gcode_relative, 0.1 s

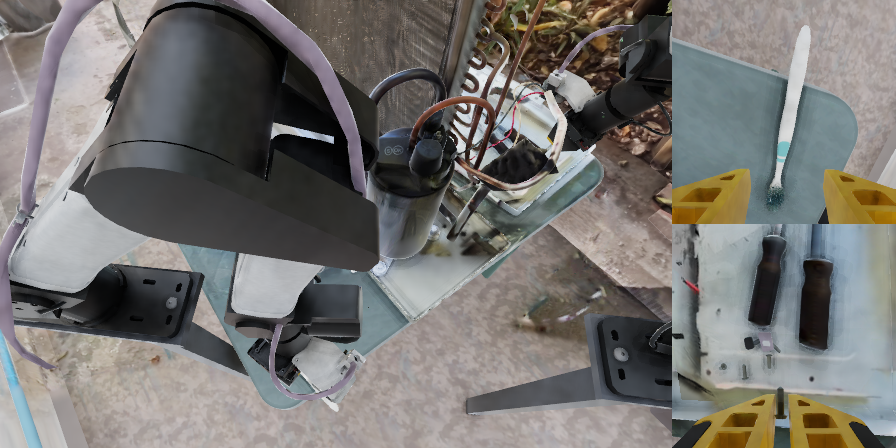R 427 -296 104, 20 31 -93, 75 -66 -5, 5. L -11 111 104, -17 -6 -98, -87 48 12, 36. Camera -89 7 722, 44 12 -89, 13 -99 -7

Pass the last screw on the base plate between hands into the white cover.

T1 G91 G1 X-0.7 Y-0.1 Z-8.2 A-0.2 B0.0 C0.0 S3.6
T2 G91 G1 X-0.4 Y2.3 Z-5.1 A0.6 B-1.1 C-1.3 S36.1
